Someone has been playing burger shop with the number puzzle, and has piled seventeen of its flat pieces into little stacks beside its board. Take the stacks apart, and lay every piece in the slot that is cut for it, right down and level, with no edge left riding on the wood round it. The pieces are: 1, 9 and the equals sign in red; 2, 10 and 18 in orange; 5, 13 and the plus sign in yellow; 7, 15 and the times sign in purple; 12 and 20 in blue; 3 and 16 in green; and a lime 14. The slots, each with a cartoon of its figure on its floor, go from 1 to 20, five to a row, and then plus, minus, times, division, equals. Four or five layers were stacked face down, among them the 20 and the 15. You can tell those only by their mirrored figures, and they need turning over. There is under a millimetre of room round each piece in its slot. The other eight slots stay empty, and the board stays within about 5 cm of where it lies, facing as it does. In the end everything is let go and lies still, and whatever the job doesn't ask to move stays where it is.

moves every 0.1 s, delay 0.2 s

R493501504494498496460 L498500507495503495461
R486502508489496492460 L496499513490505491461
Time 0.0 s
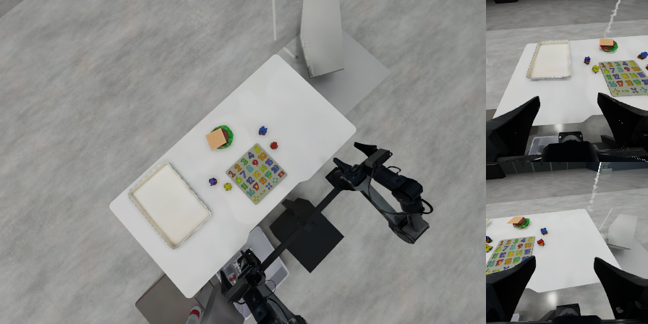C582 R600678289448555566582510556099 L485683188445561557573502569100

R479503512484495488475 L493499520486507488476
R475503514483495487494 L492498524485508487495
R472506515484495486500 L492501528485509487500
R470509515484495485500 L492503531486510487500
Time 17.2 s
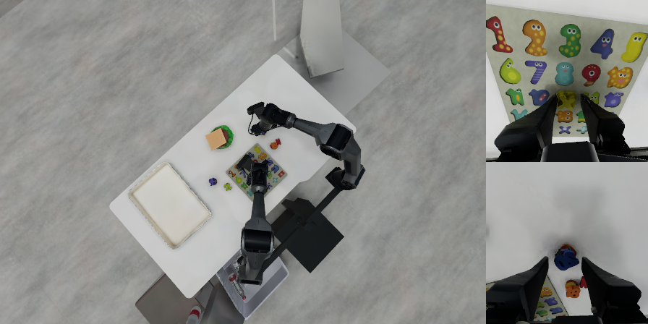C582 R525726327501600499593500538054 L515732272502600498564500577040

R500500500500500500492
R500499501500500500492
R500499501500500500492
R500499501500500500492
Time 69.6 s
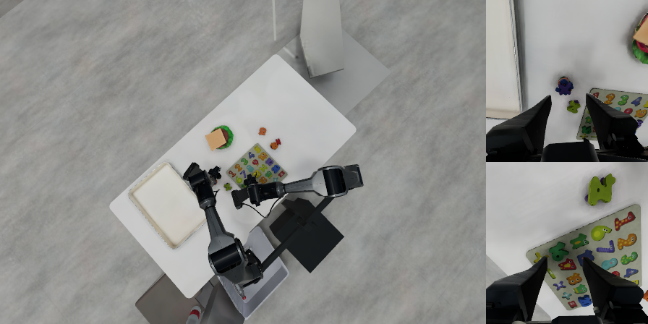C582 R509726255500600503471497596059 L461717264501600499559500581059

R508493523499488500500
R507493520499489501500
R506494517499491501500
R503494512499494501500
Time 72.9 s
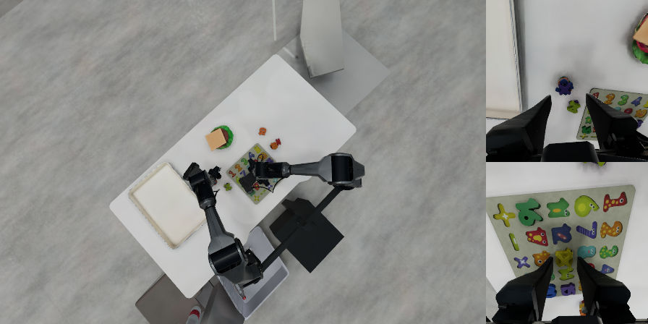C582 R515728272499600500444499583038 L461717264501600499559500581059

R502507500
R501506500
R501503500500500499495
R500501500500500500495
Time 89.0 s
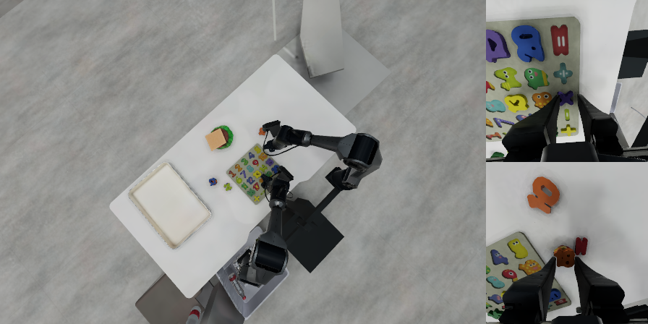C582 R539728306501600499597500526029 L532732256496600498567501426030

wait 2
L500491501
L500483501
L488480503500496500530
L475480506500492500530
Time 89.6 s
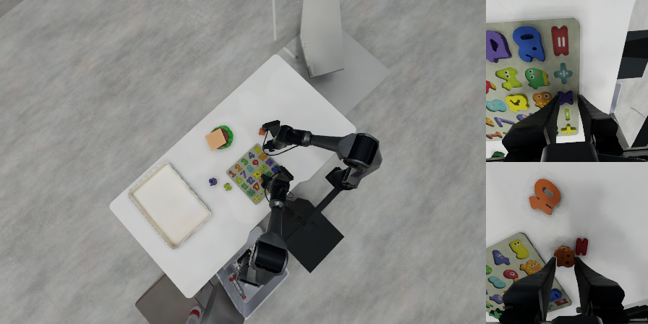C582 R539728306500600499597500526029 L532731256496600498567501426030

L464486507501488500516
L458491507501487500500
L459494505501487499500
L459496502500487499500
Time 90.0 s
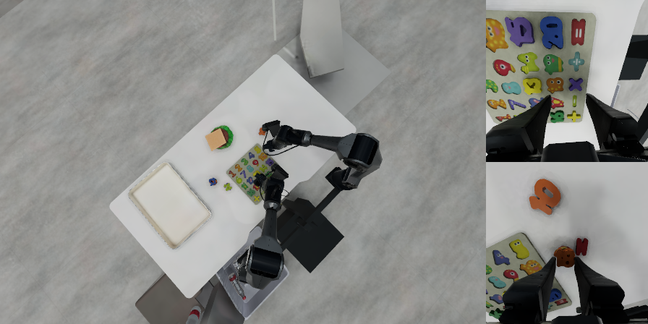C582 R539728306500600499597500526029 L524726258496600499573502432059

L458497502499487499500
L460497502500487499500
L460497502500487499500
L460496504500487499500
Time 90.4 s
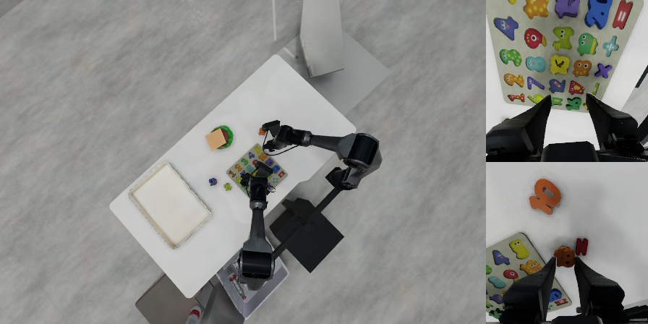C582 R539728306500600499597500526029 L509724259496600499583503445059

L460495505500487499500
R500495499 L460495506501488499500
R500489499 L459496505500488499500
R501485500 L460498504500488498500
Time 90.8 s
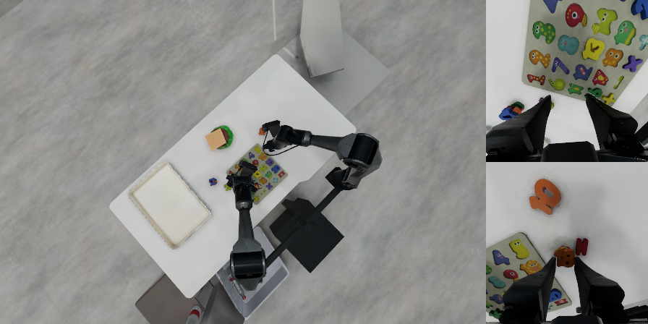C582 R539728306500600499597500526029 L495723261496600499591503458059

R497487490500496501500 L460500504499488498500
R493489481500493501500 L460500504499488498500
R490492475500491501500 L462500505499489498500
R489494468500489501500 L465500504499491498500
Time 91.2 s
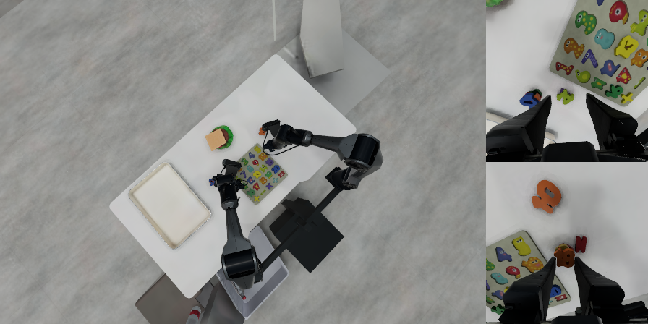C582 R539726305501600499596499527029 L481721262497600500596503472059

R487495462500487501500 L468501503499492498500
R487495463500487501500 L473501502499493498500
R488496461500487501500 L478502501500494499500
R487496460500487501500 L482502500500495499500
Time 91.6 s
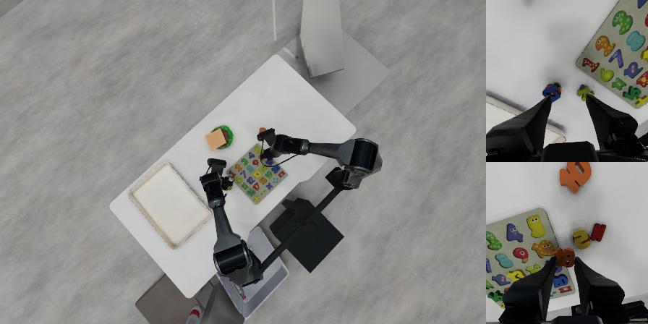C582 R535725295502600499592499540029 L468720264497600500599503484059

R488497461500487501500 L485502501500496498500
R487498460500487501500 L491502502
R488500461500487500500 L497503501
R489501463500488500500 L500503501
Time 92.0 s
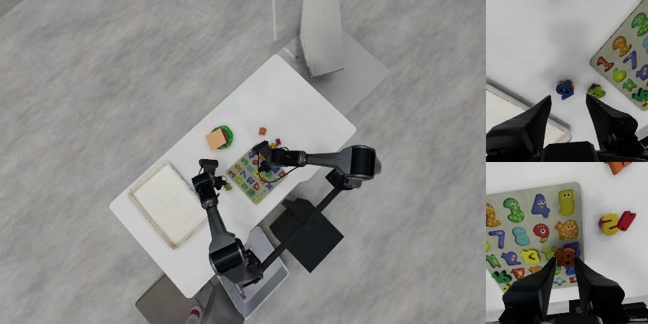C582 R530724282500600499584500553029 L462720264497600500599503490059

R494501476500492499500 L501503501
R496501480500493499500 L501503501
R497502482500494499500 L501503502
R496502481500494500500 L501503502
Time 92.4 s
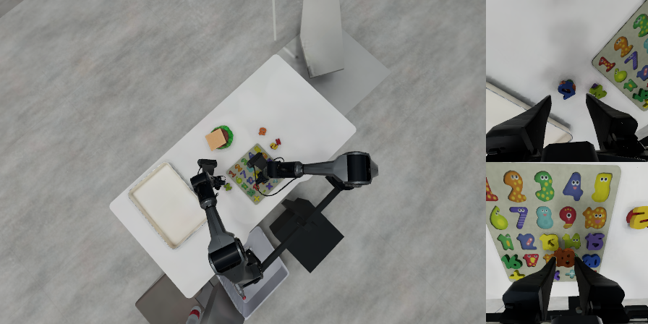C582 R526725272500600499577500563029 L461720264498600500599502490059

R497502483500494500500 L501502501
R498501487500496500500
R498503490500497500500
R499505493
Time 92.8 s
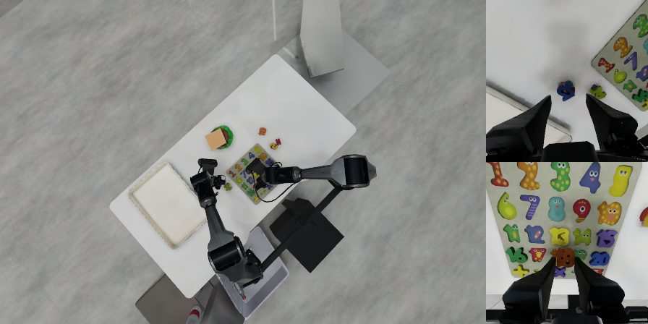C582 R525725266501600499573500568029 L461721264499600500599501490059

R500507494
R500508494500498500500
R500509494
R500507495
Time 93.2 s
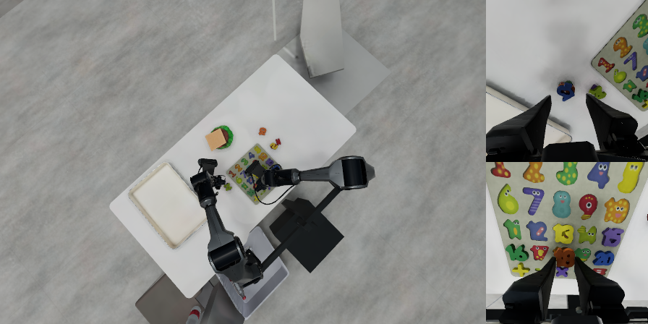C582 R524727264502600499572499570029 L461721264499600500599501490059

R501505497
R502503498
R502502498
R502502498
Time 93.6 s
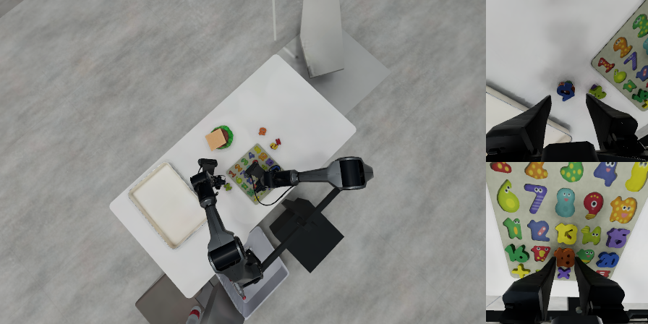C582 R524728263502600499571500570029 L461721264499600500599501490059

R502502498
R502502499
hold
hold
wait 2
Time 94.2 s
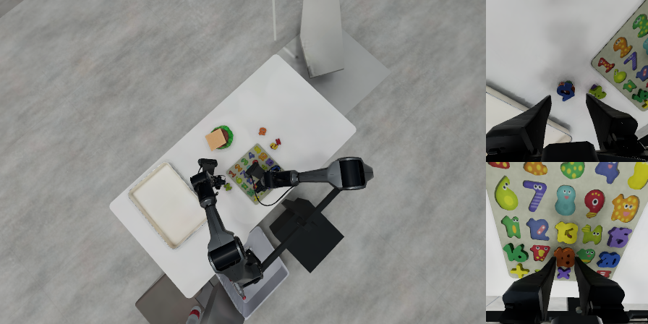C582 R524729263502600499571499571029 L461721264499600500599501490059

R501502499 L500500500499519501495
R502506498500501501500 L500500500499538501495
R501506498 L500500500499552502492
R500504499 L499500499499557502492
R499502499 L499500499499558502493
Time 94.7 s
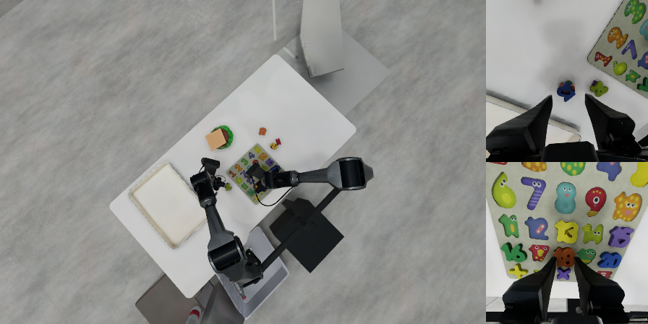C582 R525730263501600499571500571029 L461721264499600500594501466054

L499500499499558502500
R500502500500500500514 L499505499499542502500
L498509499499526501500
R501502500500500499496 L497512499500513501500
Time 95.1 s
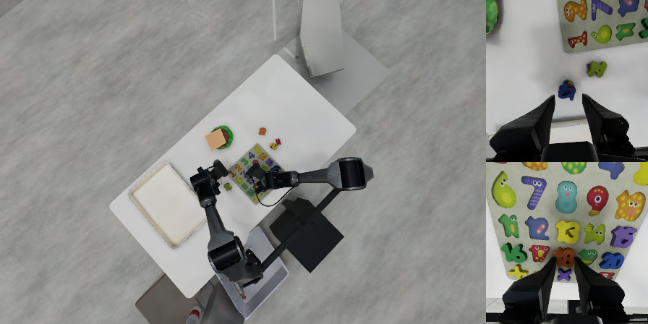C582 R525730262500600499571500571032 L462721264499600501556501417046

R501501500500500499492 L498511498500506501500
R500501500500500500495 L499510499500503501500
R499500499 L500510498
R498500499 L500510498
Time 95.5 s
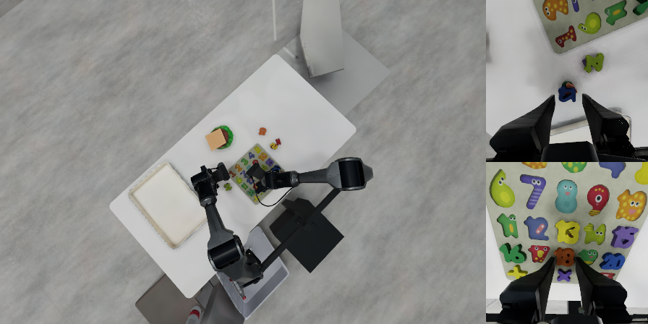C582 R525731262501600499571500571033 L462723264499600501541501409046

R498500498 L499510497
R497500497 L499510498
R497499498500500500504 L499508498
R497498499 L500507498
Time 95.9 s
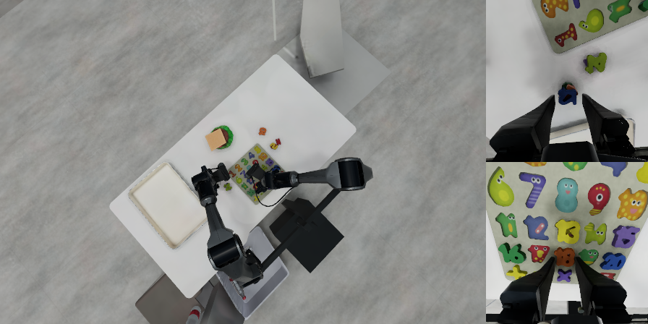C582 R525731262501600499571500571032 L462725264499600501541501409046

R497497500 L500505497
R497498500 L500504497
R496498500 L499504497
R497498500 L499503497
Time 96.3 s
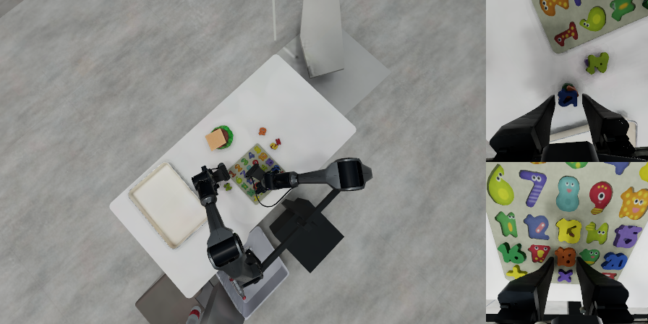C582 R525731262501600499570500571035 L462726264499600501541501409046

R498498500 L499503498
L500502499499501500495
L500501500500500500495
L500500500500500500492
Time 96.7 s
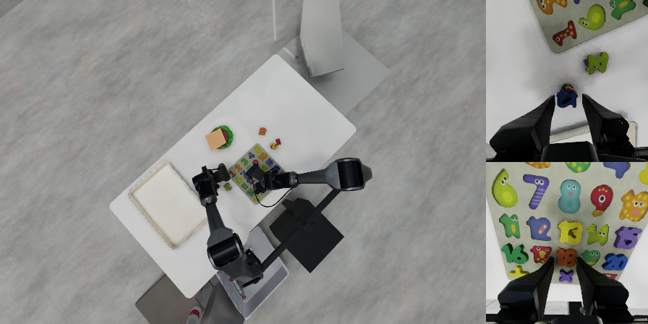C582 R524731262500600499570500571036 L462727264499600500540501408045

L499500500500500500492
L500499500500500500492
L500500500500500500492
L500500500500500500492
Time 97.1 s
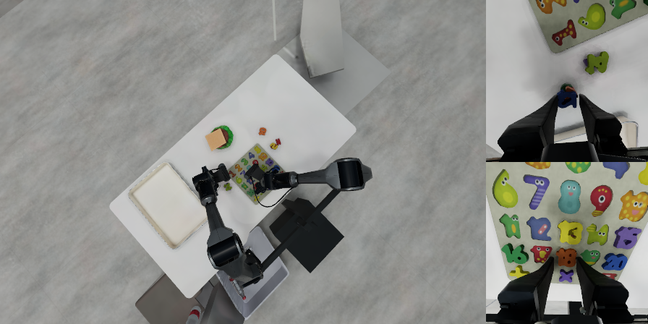C582 R524731262501600499571500571036 L462727264499600500540501408035

L500499500500500500492
L500500500500500500495
L500500500500500500506
hold
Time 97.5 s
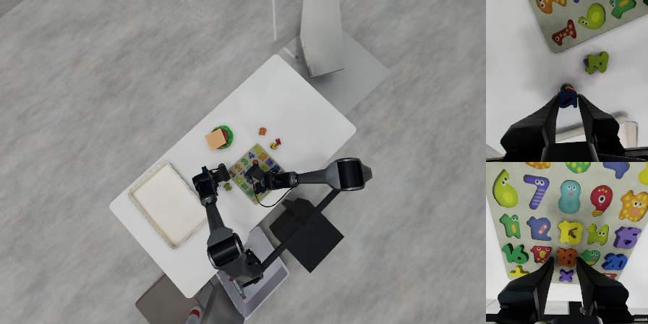C582 R524731262501600499571500571036 L462727264499600500540501408032

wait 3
R500491500 L500492500500497500500
R500482500 L500484500500494500500
R504473500497503499500 L499480501501486500500
R509467500493506499500 L499477501501480500500
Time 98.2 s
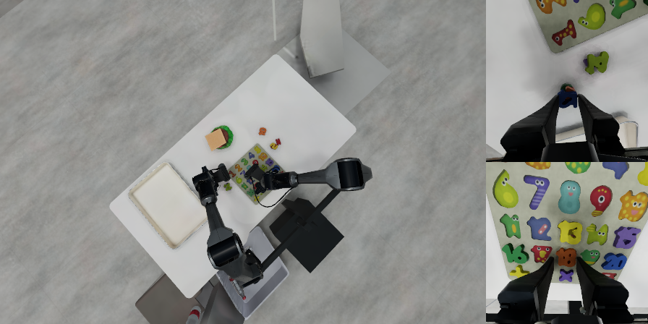C582 R524730262501600499571500571036 L462727263499600500541501409032

R515474499488511497500 L497478502503476502500
R518483499484515496500 L495480503504475503500
R518490498483516496517 L492484504507476505500
R520493497482516496517 L489486505509477507500
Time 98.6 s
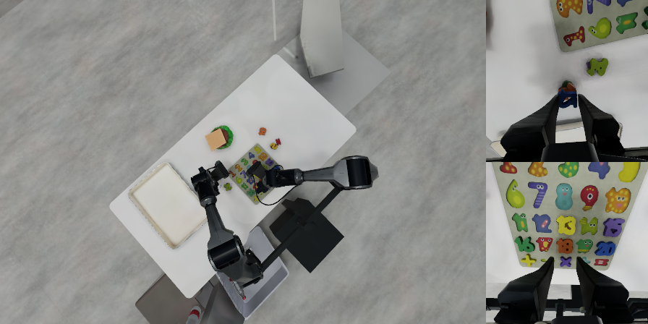C582 R526722261502600492576504565036 L461723264498600500558502419032

R518492495482516496508 L487489507512478509500
R516490495481517497500 L486491509513479510500
R513488494481517498500 L487490510515480509500
R511487494481517499500 L489489511517481509500
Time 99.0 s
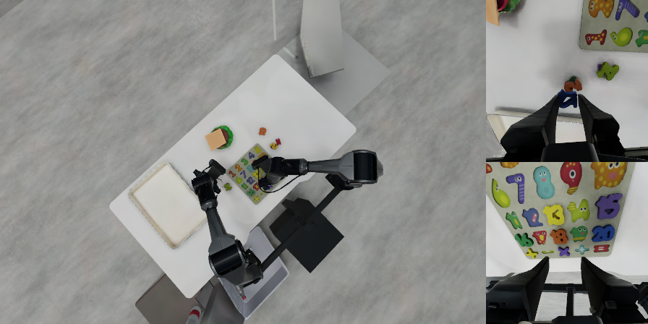C582 R531719261502596473587512548052 L458720265489599507576513436032

R509485495481517500500 L492487513519483508500
R507484495482517500500 L494486514520483507500
R505483496482517501500 L497484515521484505500
R503482497482517502500 L498483515522485503500
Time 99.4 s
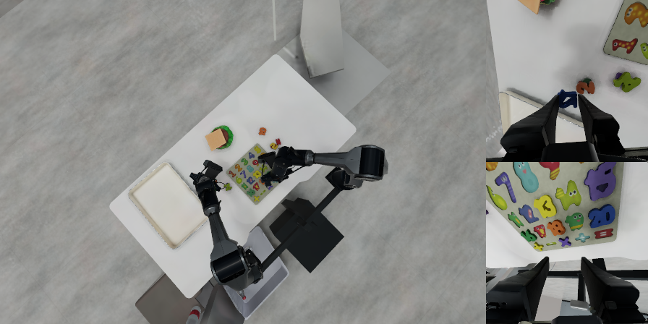C582 R533716260495589455595519526052 L454719267477595519585529456032

R501480499482517503500 L502481515523486501500
R500479500482517504500 L504480515524487500500
R498478502482518504500 L508479515525489498500
R497478503483518505500 L511479516525490496500
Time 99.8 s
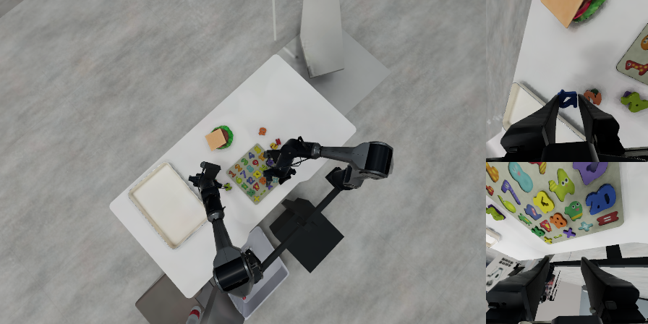C582 R533710260482579441597524502052 L453715270469589534589539479032

R496477504483518505500 L515478515525492494500
R495476505483518506500 L518477514525493492500
R494473503483517507500 L522477513525494490500
R493471501482517508500 L525477512525495489500
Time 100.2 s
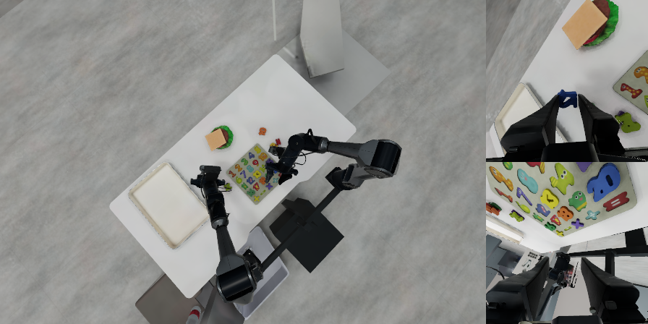C582 R531704262465567434594527478052 L456711274468580551593538499032

R493469493481515509500 L528477510524496486500
R493466486481513510500 L530477509523497484500
R495468483483511510500 L532477507522498482500
R496470483484509509500 L535478505521501481500
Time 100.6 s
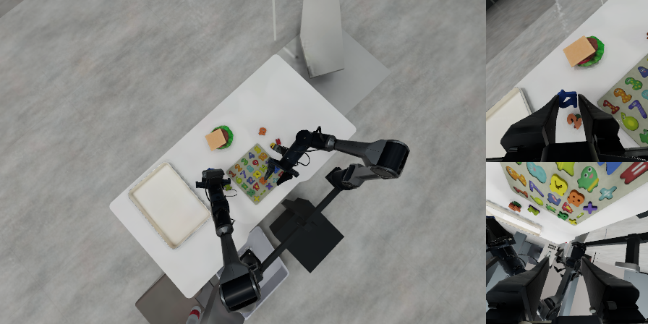C582 R528696262447551432585528456052 L463706276474569567596525512032

R498480488489505506500 L538478502519503480500
R500489492494502504500 L539479501518503479500
R502494496497500502500 L540479498516503478500
R503496496 L541479496515504478500
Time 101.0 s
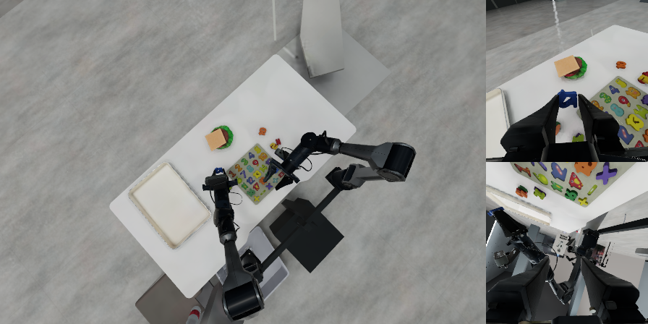C582 R526688259437536431578528443052 L473702276486559580599502516032

R503497496 L542480494513505477500
R503497497 L542480492512506477500
R503497497 L543481490510507476500
R502498498 L543481488509507476500
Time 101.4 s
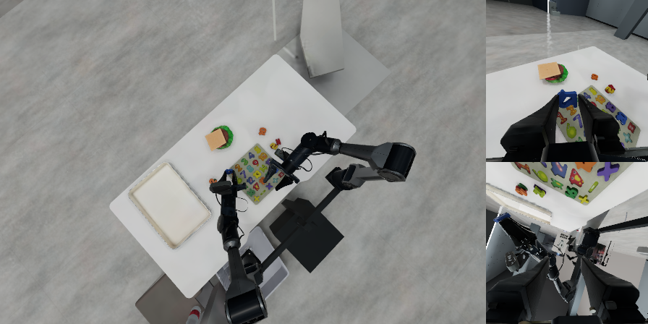C582 R526688258437535431577527443052 L485698274502549587597477511032

L542482485508508476500
L542482483507508476500
L541482482505509475500
L541482480504509475500
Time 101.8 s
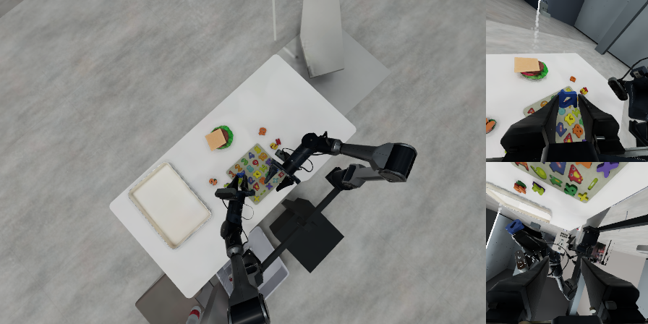C582 R527687257437534431577528443052 L498694269519540590588452503032

L540483478503510476500
L538484478502510477500
L528487484502507484500
L524487486501506486500
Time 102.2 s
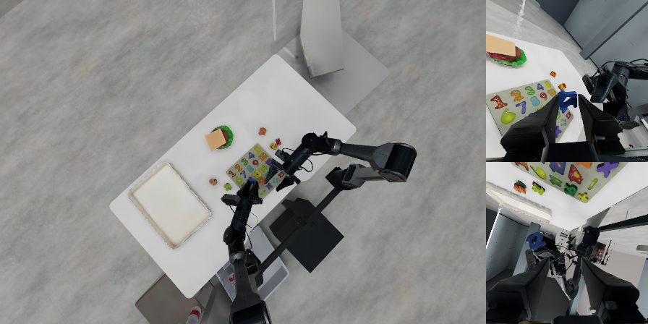C582 R527687257437534431577528443052 L510690262536531588571430495032

L521488486501506487500
L520488486500506487500
L518489487500506489500
L516490489501505491500
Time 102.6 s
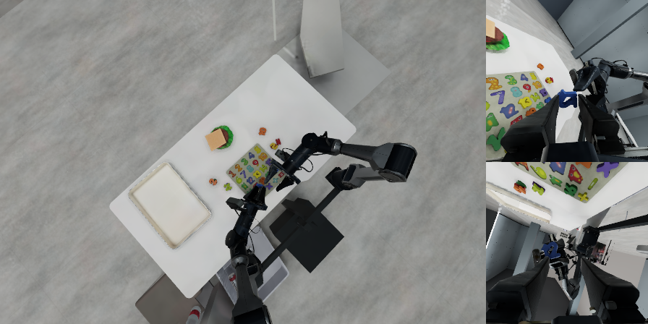C582 R527687257437534431577528443052 L517688257546526585559420492032

L513491491501504492500
L512492492501503493500
L511492493501503494500
L510492493501503494500
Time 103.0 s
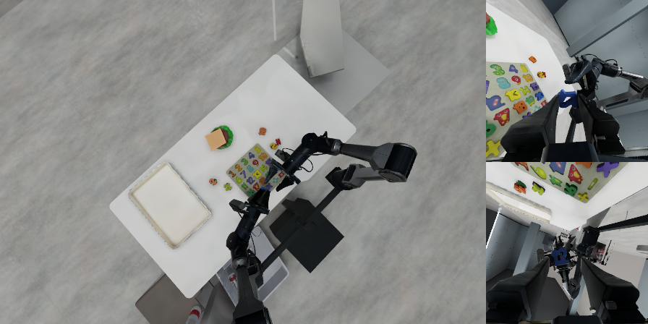C582 R527687257437534431577528443052 L521687254551522583551415491032

L510492493501503494500
L508492494501503495500
L506493496501502497500
L504494497
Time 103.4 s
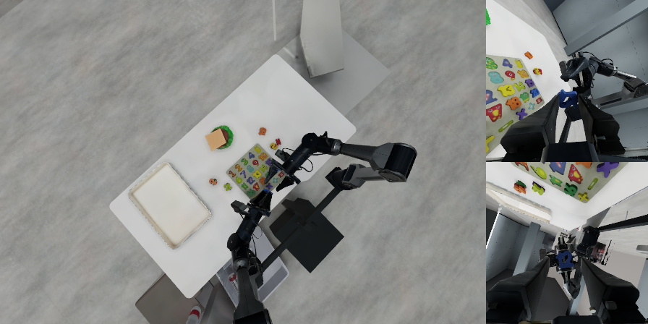C582 R527687257437534431577528443052 L523686252554520582546412491032

L503495498
L503495498
L503495499
L503496499
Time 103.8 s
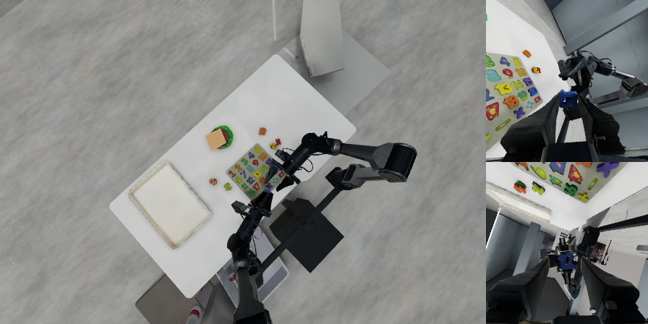C582 R527687257437534431577528443052 L523686251555520581545411491032

L502497499
L501498500
hold
hold
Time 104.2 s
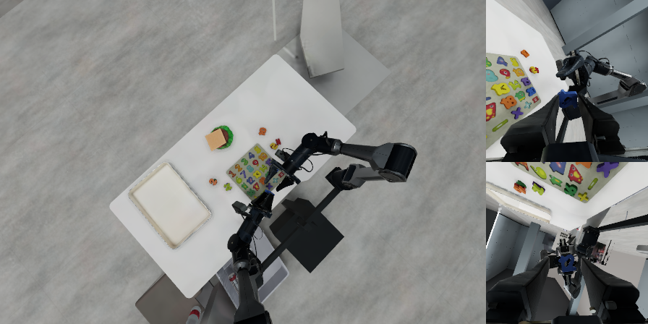C582 R527687257437534431577528443052 L524685251556519581545411490032

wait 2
R498500495
R496500491
R495501489499499499500
R494502492
R494502494
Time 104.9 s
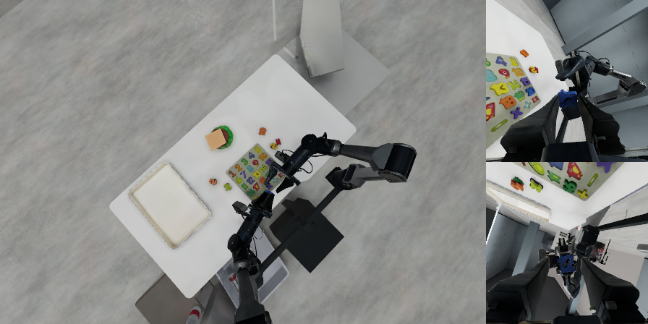C582 R526687255437533429578527444052 L524685251556519581544411490032

R493501495
R492501496
R492501497
R492501498
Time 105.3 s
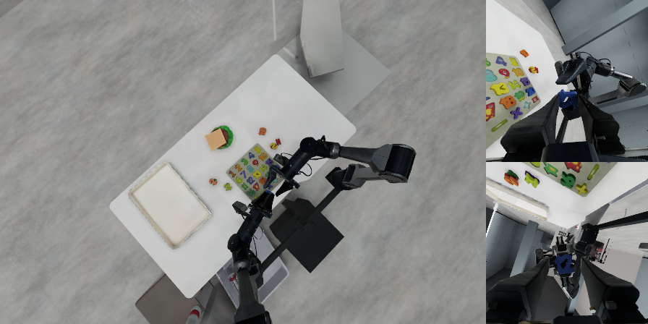C582 R526686252438533429579527445052 L524685251556519581544411490032

R493501500
R494501502
R494501503
R494501503
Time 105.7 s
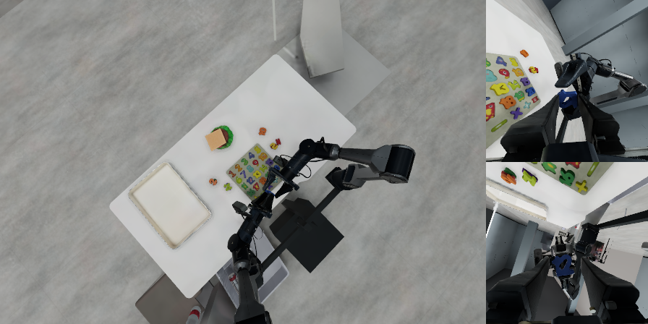C582 R525686251438533429579527444052 L524685251556518581544411490032

R495501502
R497502501500501499495
R499501501500500500495
R500501500500500500492
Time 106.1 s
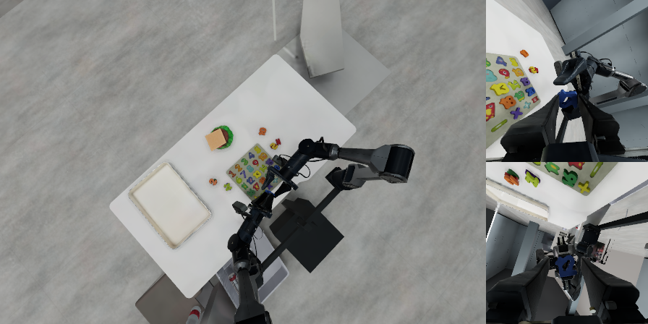C582 R524686251438534429578527444051 L524685251556518581544411490032

R500500500500500500492
R500500500500500500492
R500500500500500500492
R500500500500500500492
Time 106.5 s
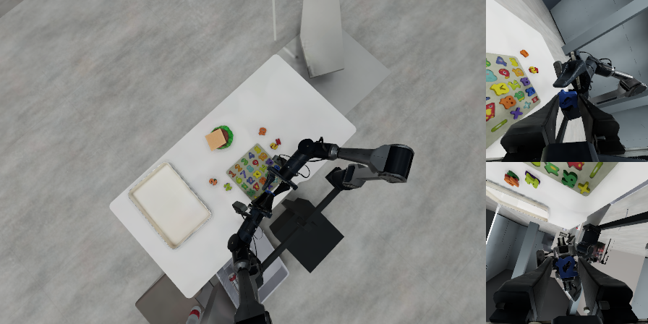C582 R524687251438534430578526443040 L524685251556518581544411490032

R500500500500500500492
R500500500500500500492
R500500500500500500492
R500500500500500500495
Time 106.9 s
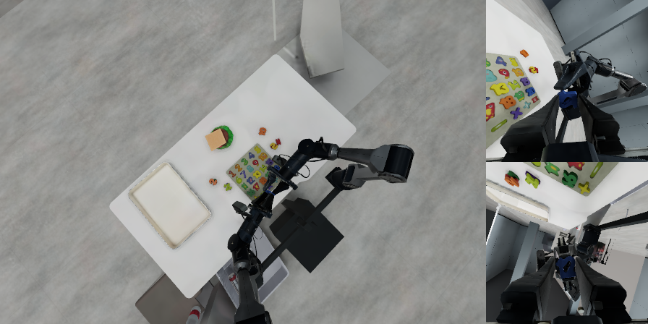C582 R523687251437534430578526443032 L524685251556518581544411490032

R500500500500500500495
R500500500500500500506
hold
hold
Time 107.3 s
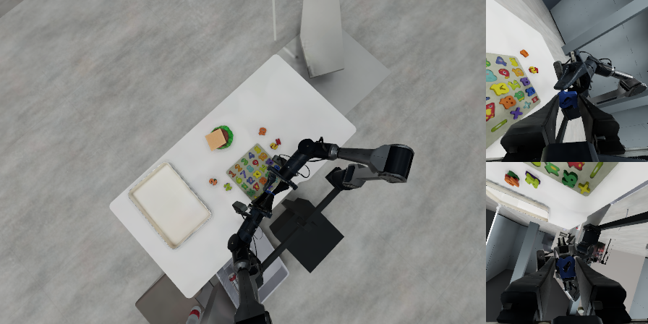C582 R523687251437534430578526443032 L524685251556518581544411490032

hold
L500500500500500500514
L500500500500500500514
L500500500500500500508
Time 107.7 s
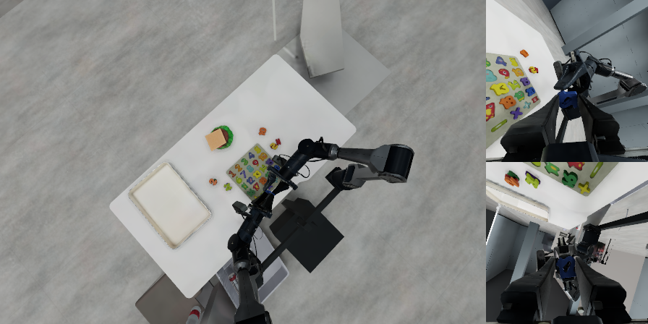C582 R523687251437534430578526443032 L524685251556518581544411490035

hold
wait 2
R505505502501498499500 L494499493
R510509504503495497500 L488497487
R514517498506490494500 L477500495500495504500
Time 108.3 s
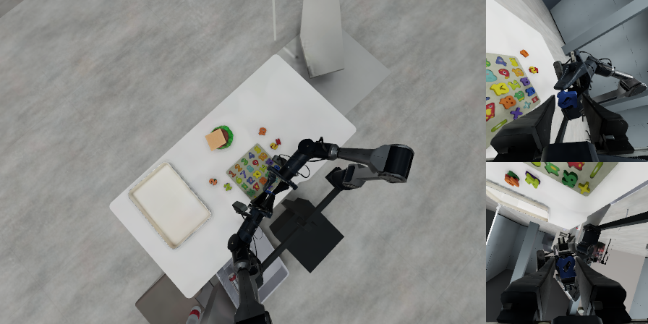C582 R523687251438534430578526443032 L524684251556518581544411489045

R515522491508487491500 L470504506499492508500
R512519490507489492500 L474506509498492508500
R512518490507489492500 L471506516498491511500
R512519491508489492500 L467508521497489512500
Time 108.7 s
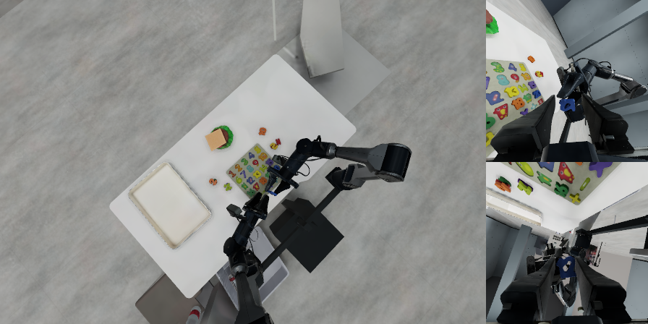C582 R527692251446542427584525452032 L517684251551520584548413492045

R512519492508489492500 L466508523497488512500
R512521493510489491500 L462510524496487512515
R512522494511489491500 L459510524496486512515
R511521496510490492500 L460510522495487511507
